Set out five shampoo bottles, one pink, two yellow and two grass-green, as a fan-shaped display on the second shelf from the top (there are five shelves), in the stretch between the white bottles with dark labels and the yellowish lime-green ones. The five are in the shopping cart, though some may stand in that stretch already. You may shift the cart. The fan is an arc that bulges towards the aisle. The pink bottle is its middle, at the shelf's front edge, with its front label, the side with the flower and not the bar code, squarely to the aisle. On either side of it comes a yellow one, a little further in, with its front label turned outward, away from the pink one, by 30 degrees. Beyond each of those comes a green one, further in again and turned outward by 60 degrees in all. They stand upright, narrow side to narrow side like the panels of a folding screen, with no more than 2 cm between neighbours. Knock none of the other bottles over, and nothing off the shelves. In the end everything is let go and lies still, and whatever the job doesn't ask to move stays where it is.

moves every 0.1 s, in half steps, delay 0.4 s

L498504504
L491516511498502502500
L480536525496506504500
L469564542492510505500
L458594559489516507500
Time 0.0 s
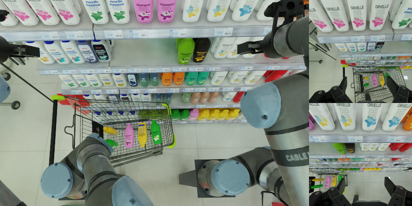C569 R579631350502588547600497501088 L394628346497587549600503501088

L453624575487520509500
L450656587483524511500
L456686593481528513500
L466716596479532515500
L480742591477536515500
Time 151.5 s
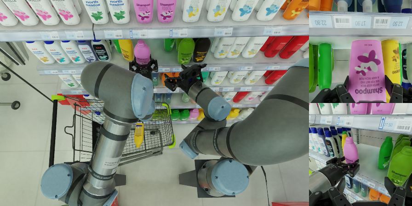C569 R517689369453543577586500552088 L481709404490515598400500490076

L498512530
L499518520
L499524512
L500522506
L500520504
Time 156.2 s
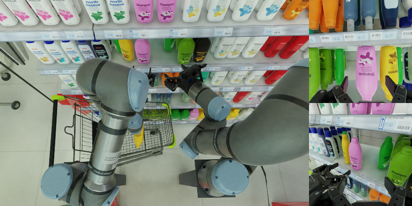C569 R517689369453543577586500552088 L481712388510515598401499510084

L498484474
L498478472498504500500
L497478478
L499482484
L499488490
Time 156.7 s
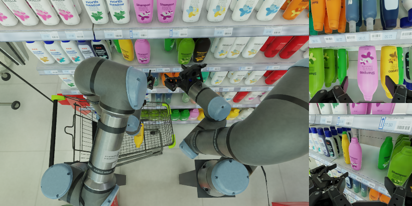C569 R517689369453543577586500552088 L481712385513515598401499514084

L500492496
L500494498
hold
hold
L498526504496500502500
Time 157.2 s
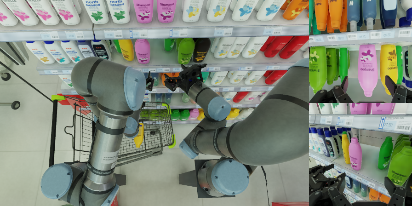C569 R517689369453543577586500552088 L481710382515516598401499515084

L491600517480502507500
L478708525455506511500
L459828517427508513500
L461790509435508512500
L470722500449504507500
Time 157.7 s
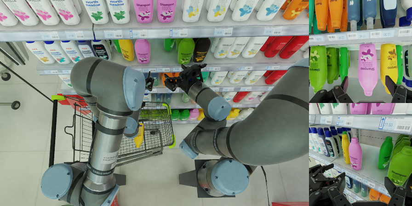C569 R517689369453543577586500552088 L481710382515516597401499515084

L458774471438506504500
L466710472452504503500
L450800433428504497500
L460738439442504496500
L451794395424502491500
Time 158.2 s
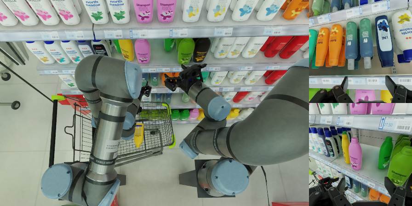C569 R517689369453543577586500552088 L476746384516543589402499519084

L464724411442502492500
L462752375433500486500
L474686400451500489500
L476688382447498486500
L483652395455498487500
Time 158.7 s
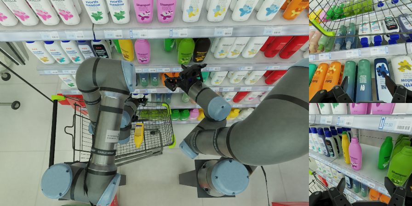C569 R517689369453543577586500552088 L470784376519569570402506520084

L489612419467498490500
L494572445478498493500
L496540468488498495500
L499522482
L499512490
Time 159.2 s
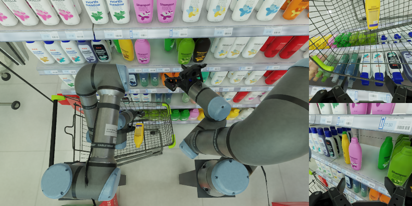C569 R517689369453543577586500552088 L466814361523585548403517517084

L500508494
L500506496
hold
hold
hold
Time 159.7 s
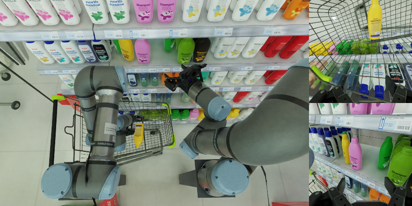C569 R517689369453543577586500552088 L465821355525587542403521515084

L498514500498502502500
L490556495488502501500
L481618487476502502500
L472680474462500502500
L465730460450500501500
L462754443444500498500
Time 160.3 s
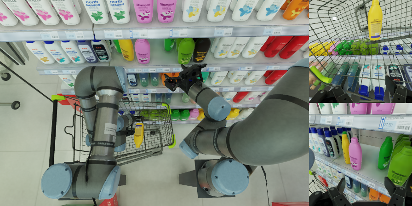C569 R517689369453543577586500552088 L465822355525587541403521514084

L471698452456500499500
L474688444456500497500
L478662444460500497500
L481632451468500498500
L486592465476500498500
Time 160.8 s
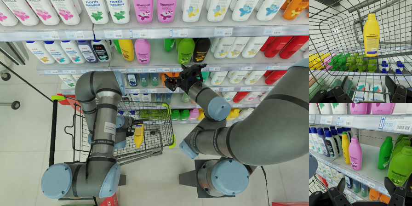C569 R517689369453543577586500552088 L461849351525594523403523510084

L491554477486500499500
L497528488492500499500
L498512494
L500506498
hold
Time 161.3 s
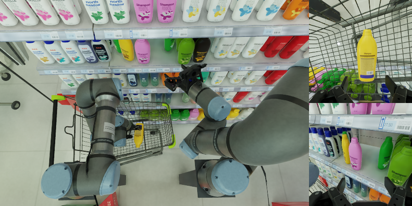C569 R517689369453543577586500552088 L458872343526596505403526505084

hold
hold
hold
hold
L502510502
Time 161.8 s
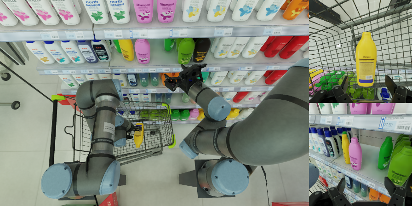C569 R517689369453543577586500552088 L457874342526597503404526505084

L504522502498502500500
L506534504
L508542503496504502500
L510546503
L510546503496504504500
L510548503496504504500
L510546503496504504500
L512548501
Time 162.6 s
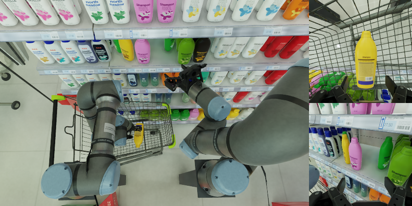C569 R517689369453543577586500552088 L458878343526597502404526505084

L512548501
L512548501
L512548501
L512548499
L512548499498502502500
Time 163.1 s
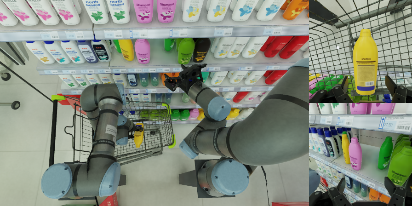C569 R517689369453543577586500552088 L459885343524597499403524507084

L512548499
L510548499
L512548499
L512548499
L512548497
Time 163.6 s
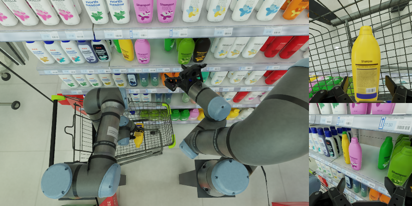C569 R517689369453543577586500552088 L461892344524597498403524507084

L510542497
L508532497
L506522498
L504514498500500500460
L502508498500500500460
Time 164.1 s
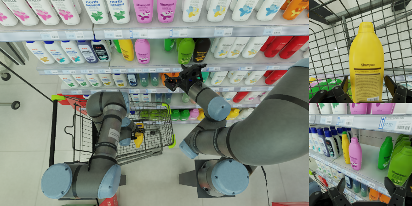C569 R517689369453543577586500552088 L463899344524597498403524508084

L502504498500500500460
hold
L500498498500500500460
L500498498500500500460
L500498498500500500460
